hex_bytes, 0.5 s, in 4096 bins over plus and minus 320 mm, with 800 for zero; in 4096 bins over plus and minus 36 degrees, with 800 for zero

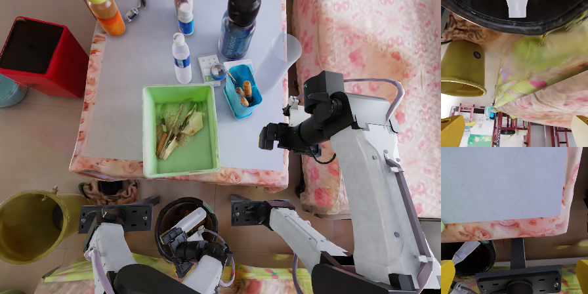R 237 473 94, 1 100 -2, 99 -1 -12, 94. L -90 687 -249, -58 77 -26, 44 3 -90, 83. Camera 1140, 12 98 18, 99 -12 0

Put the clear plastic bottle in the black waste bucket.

8008008008008008000007FF7FF8047F88038061C6
